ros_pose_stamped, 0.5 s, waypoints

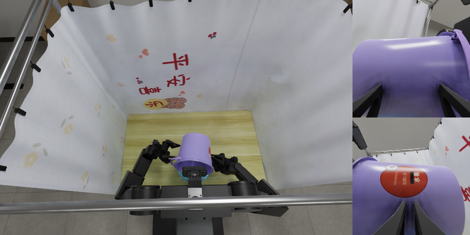R 216 -124 320, 25 62 74, 97 -12 -23, 11. L 244 69 342, -13 -88 45, -94 26 24, 72. Camera -2 56 1345, 41 1 -91, -2 -100 -2
right_pose: {position: {x: 0.2161, y: -0.1243, z: 0.3200}, orientation: {x: -0.329, y: -0.148, z: -0.673, w: 0.646}}
right_gripper: {position: 0.0110}
left_pose: {position: {x: 0.2443, y: 0.0688, z: 0.3423}, orientation: {x: 0.394, y: -0.348, z: 0.465, w: 0.712}}
left_gripper: {position: 0.0724}

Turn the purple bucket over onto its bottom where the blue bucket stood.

right_pose: {position: {x: 0.2065, y: -0.1021, z: 0.3380}, orientation: {x: -0.392, y: -0.025, z: -0.647, w: 0.654}}
right_gripper: {position: 0.0107}
left_pose: {position: {x: 0.2502, y: 0.0647, z: 0.3383}, orientation: {x: 0.399, y: -0.184, z: 0.421, w: 0.794}}
left_gripper: {position: 0.0716}
